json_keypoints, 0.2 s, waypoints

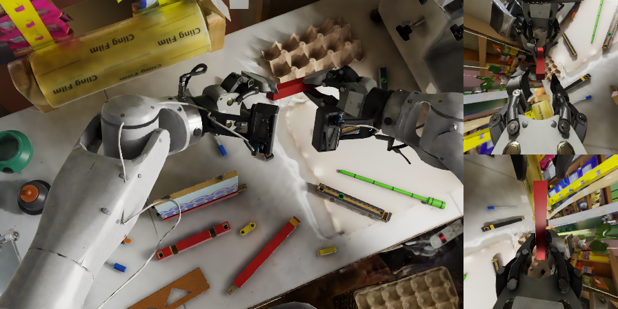R 501 -270 263, 75 55 -36, 58 -29 76, 19. L 493 -180 304, 10 -90 -43, -58 30 -76, 37. Camera 200 2 1063, 28 -12 -95, -39 -92 0
{"right": {"points": [411.2, -336.1, 305.7, 490.2, -264.2, 247.8, 512.6, -275.5, 277.3]}, "left": {"points": [480.5, -72.4, 355.8, 476.3, -171.2, 282.0, 509.5, -188.4, 325.5]}}

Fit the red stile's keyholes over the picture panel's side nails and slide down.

{"right": {"points": [411.1, -336.2, 305.9, 494.6, -266.5, 253.9, 507.9, -273.2, 271.4]}, "left": {"points": [481.5, -76.5, 353.0, 477.4, -175.2, 278.9, 511.1, -192.6, 322.9]}}
